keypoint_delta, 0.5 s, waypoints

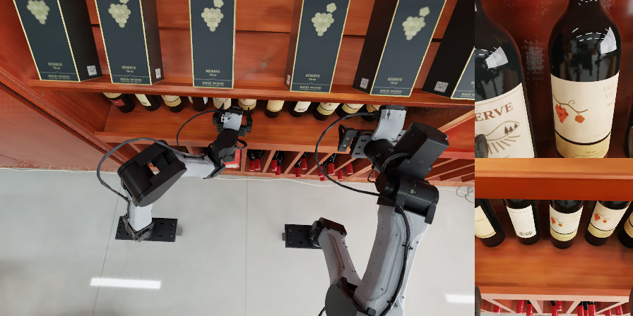R 337 533 272, 1 55 84, 100 1 -2, 98. L 1 685 427, 16 2 99, 99 2 -16, 88. Camera 837, 1 94 33, 100 -1 0

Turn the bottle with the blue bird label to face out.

R500500500 L345497524487493511476497495
